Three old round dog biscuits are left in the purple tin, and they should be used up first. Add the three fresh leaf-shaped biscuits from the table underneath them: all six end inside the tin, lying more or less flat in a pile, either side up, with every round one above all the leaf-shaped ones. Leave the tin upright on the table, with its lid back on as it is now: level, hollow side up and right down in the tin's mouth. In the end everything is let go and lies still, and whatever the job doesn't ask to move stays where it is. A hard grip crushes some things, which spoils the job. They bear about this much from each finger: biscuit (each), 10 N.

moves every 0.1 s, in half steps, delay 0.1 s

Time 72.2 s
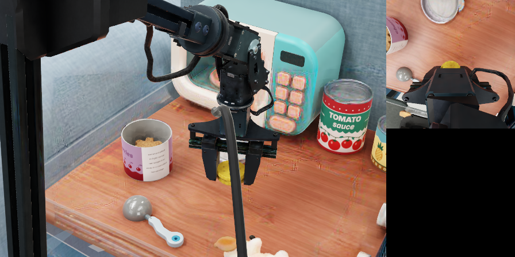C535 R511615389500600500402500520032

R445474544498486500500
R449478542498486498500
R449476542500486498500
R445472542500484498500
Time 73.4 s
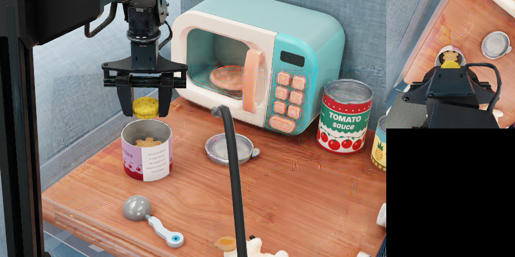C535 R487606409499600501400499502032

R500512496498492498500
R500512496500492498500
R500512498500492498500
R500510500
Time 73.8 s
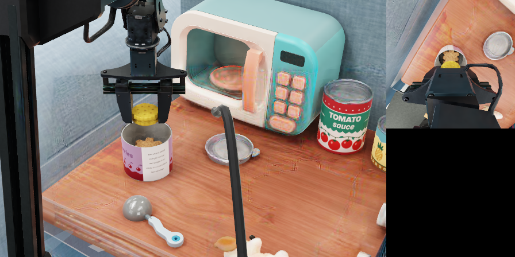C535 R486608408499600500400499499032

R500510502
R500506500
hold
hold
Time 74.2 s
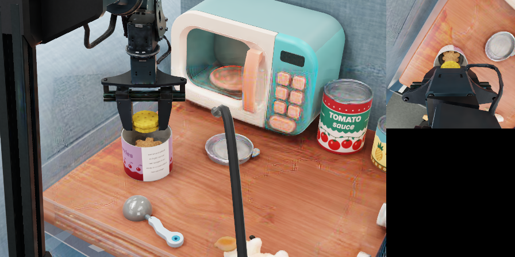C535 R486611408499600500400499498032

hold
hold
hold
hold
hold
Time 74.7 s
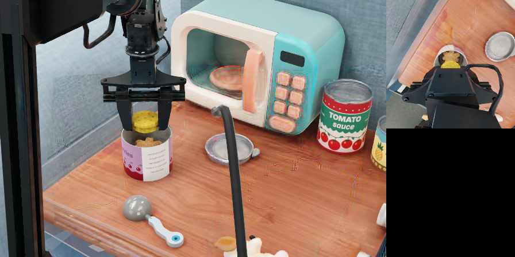C535 R486611408500600499400500497032

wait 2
R500508502
R500512502
R502516498
R502518496496500500500
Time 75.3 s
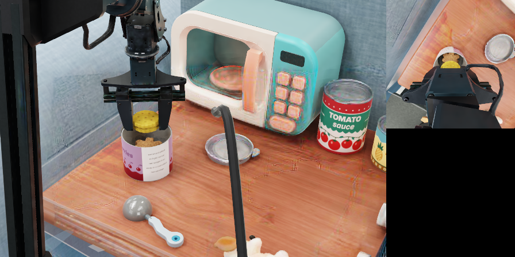C535 R486611408500600501400500497032

R500518498
R500518498
R500514496
R500508496498500500514
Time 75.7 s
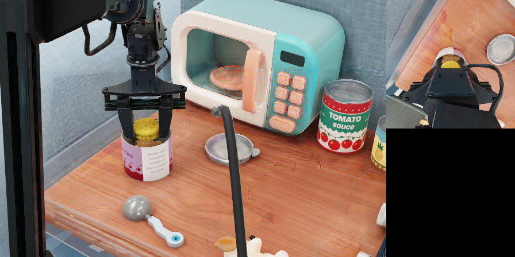C535 R486614408500600500400500497032

R500504498
R502504498498502500496
R500506498496500502494
R500504498
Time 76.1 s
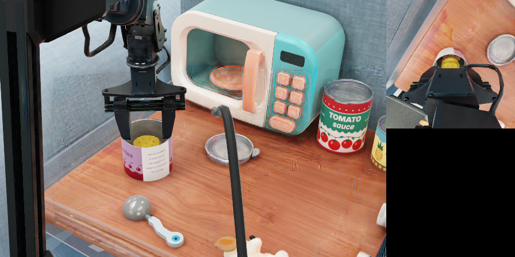C535 R486615408500600500400500496038

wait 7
R500490504504500500500
R503476508506502498500
R502462506
R500454502
R529468512502506500500
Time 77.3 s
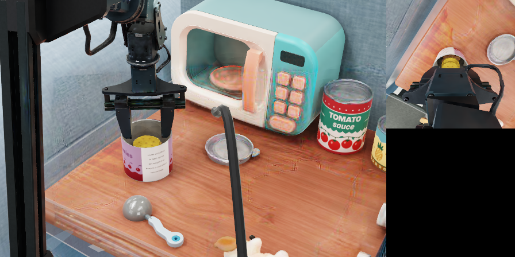C535 R486613408500600499400500496037

R558486522502510502500
R551494516500510502500
R557508512498510500495
R562508519500510500495
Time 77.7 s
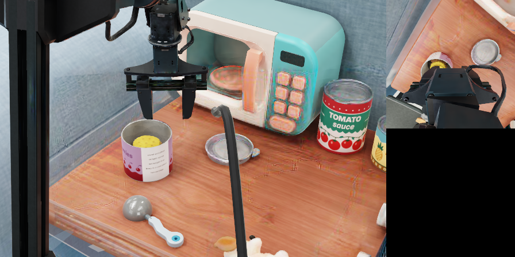C535 R494609413501600501400501499036

R551508516500510500494
R541522509498508502494
R533530510500506502494
R529530510500508500495
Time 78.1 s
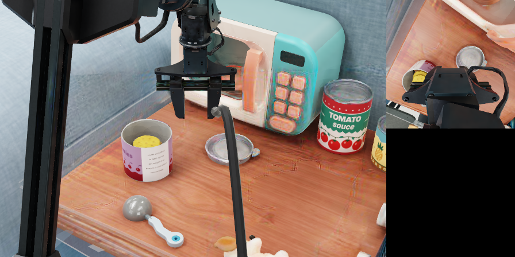C535 R503613416501600500400501503028

R525520508502506500500
R514518503502506500500
R506516500502508500500
R502514498502508502500
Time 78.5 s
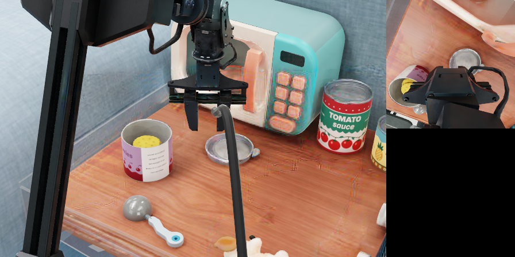C535 R506617417501600499400501506025

R502512498500506502500
R502514496500506502500
R500514498500506500500
R502512500
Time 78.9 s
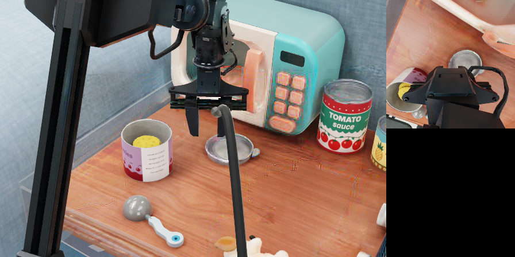C535 R506620417501600499400501507025

R500510500
hold
hold
hold
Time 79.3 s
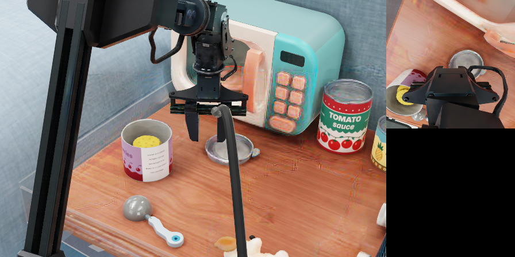C535 R506621416500600499400500508025

hold
R502508500
R502518502
R500524500
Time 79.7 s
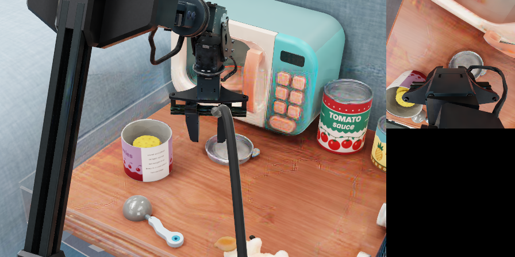C535 R506622417501600500400501509025

R500526498
R502518498
R500510500
R500504500502500500475
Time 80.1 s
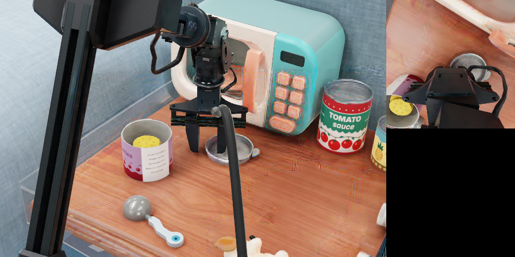C535 R506626417501600499400501509025

R500502500500500500475
R500498500500502502489
R500500498500500502493
R500500500500500502493
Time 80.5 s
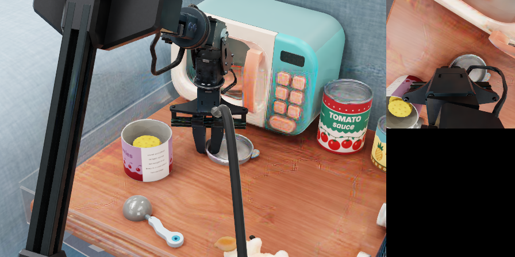C535 R506626417501600500400501509008

R500500500500502502493
R502488504502502500493
R505476508506500498493
R503432508504494504493
R500396502501488510493
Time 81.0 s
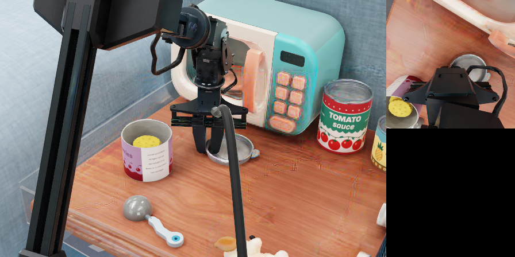C535 R506625416499600499400499509008

R473386494503486510493
R445402482501486510493
R428436479503486508493
R422464480504488506493
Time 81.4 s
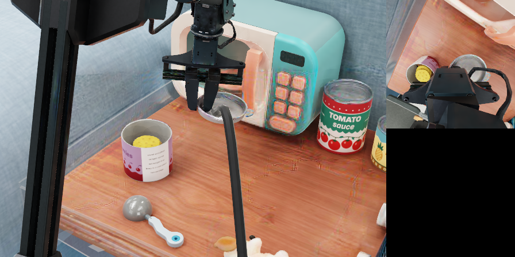C535 R501607414492600499400492503008

R418478478503490508493
R449482490502492504493
R453486489504492504493
R447494484502492506493
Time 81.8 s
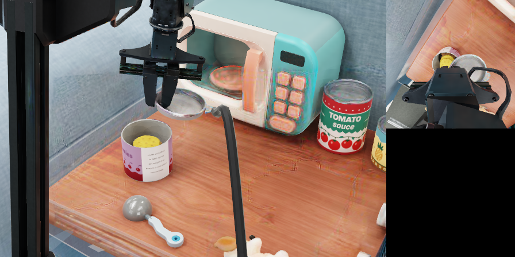C535 R489604410487599498401487497008

R445494486502492504493
R451492492504492504493
R463492493504494502493
R482502497502494504493
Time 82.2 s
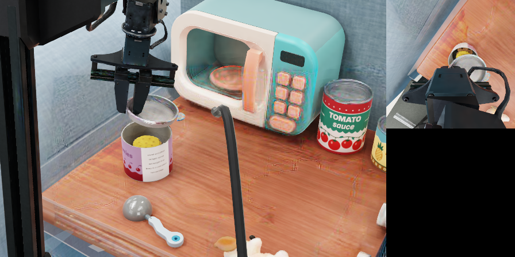C535 R481604407484599497402483493008

R494510500502494504493
R498514502500494504493
R500514500500496504493
R500514500500496504493
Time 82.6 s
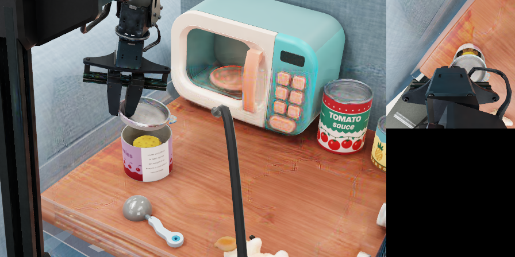C535 R479605407481598498402481490008

R500508500
R502510502
R502512502
R500510500
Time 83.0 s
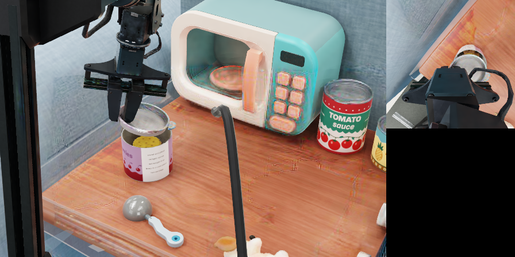C535 R479607407480598497403480489008

R500504500
hold
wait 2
R500508502
R500514504
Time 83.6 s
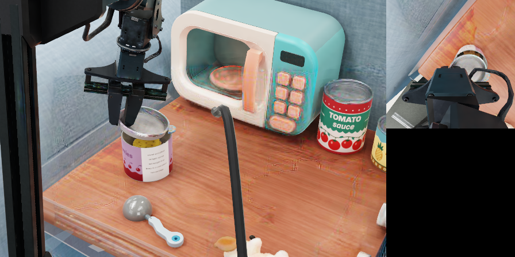C535 R479608407480598497403480489008

R500514502
R500512500
R506510500500500498493
R510508499500500494493
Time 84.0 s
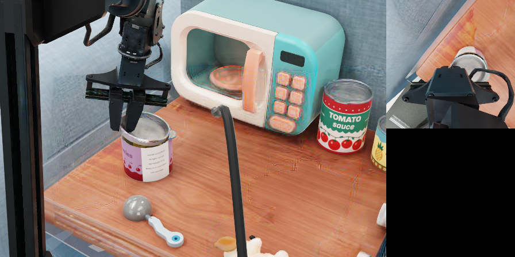C535 R479611407480598497403480489008

R504504502503498486493
R498500504507496481493
R496502500504496480493
R494506498502496480493
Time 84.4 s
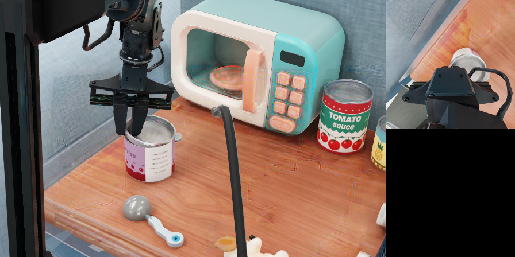C535 R480613408487599499401487490008

R494502500501496488514
R496498500500496496509
R500498500500496496505
hold
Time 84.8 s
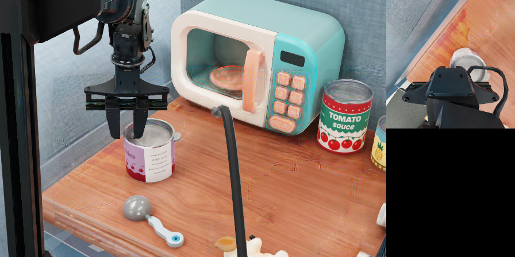C535 R480613407493600500401493490017

hold
hold
hold
hold
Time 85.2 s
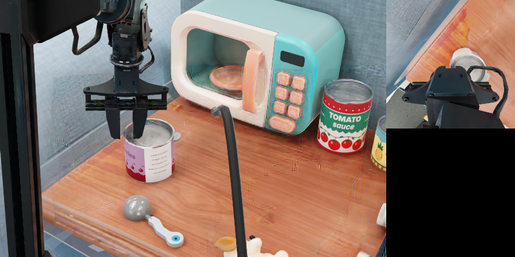C535 R480613407494600500401494488016

hold
hold
R498492504
R500486506502500500500
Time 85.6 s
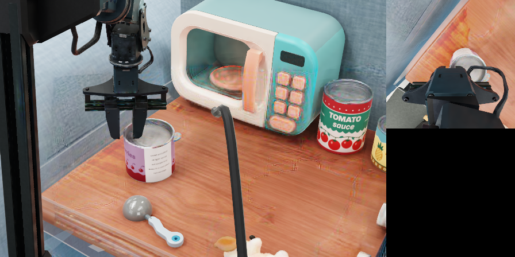C535 R480613407494600499401494488016

R500476506
R500468502
R495452482500500498500
R487442465498500494500
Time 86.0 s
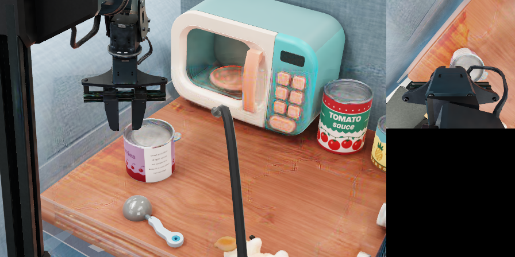C535 R480609407494600500401495488016

R485452465502500494533
R484476471502500496533
R490490475500498498520
R490492479
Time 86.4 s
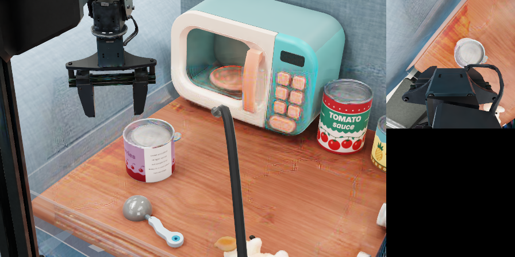C535 R477602402498600501401498489047

R493490483500500498500
R493492484
R493494484
R493494484
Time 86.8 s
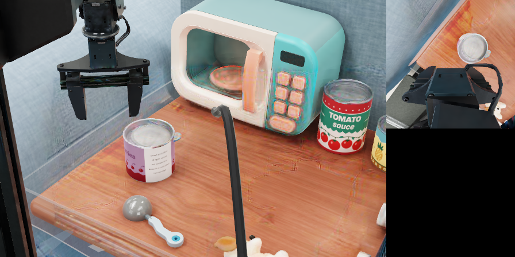C535 R476600399499600502401499488049

R495494486500498498500
R497496490
R498498494
hold
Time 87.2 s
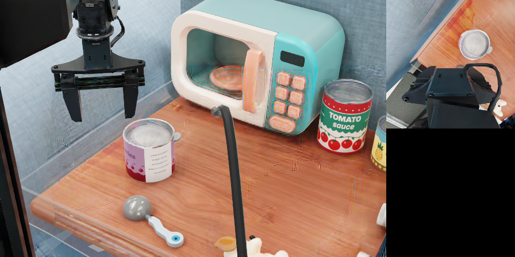C535 R475600397500600502401500488049

hold
hold
hold
hold
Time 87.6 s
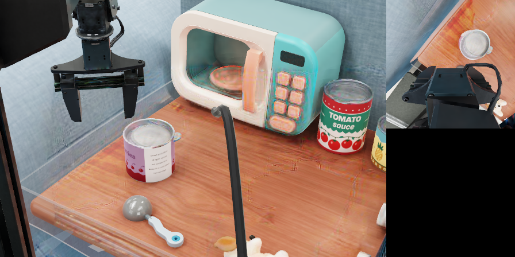C535 R475600397500600502401500488049

hold
hold
hold
hold
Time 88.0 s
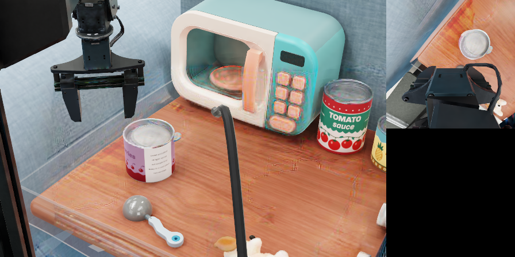C535 R475599397500600502401500488049

hold
hold
hold
hold
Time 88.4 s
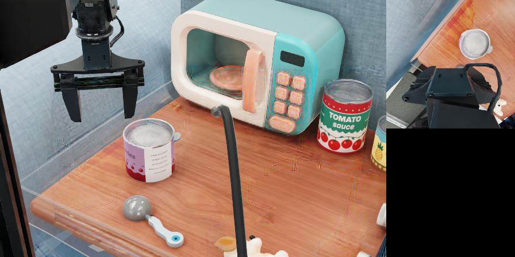C535 R475600397500600502401500488049

done
